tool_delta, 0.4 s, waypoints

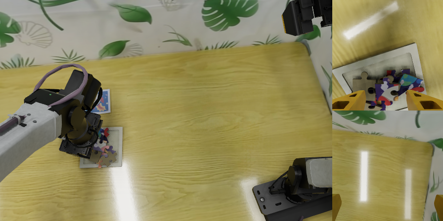R 288 441 387, -12 89 43, 97 1 26, 94. L -196 705 223, -3 100 8, 24 -7 97, 40. Camera 753, 0 92 40, 100 0 0

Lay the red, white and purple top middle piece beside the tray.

L488501524497499499499
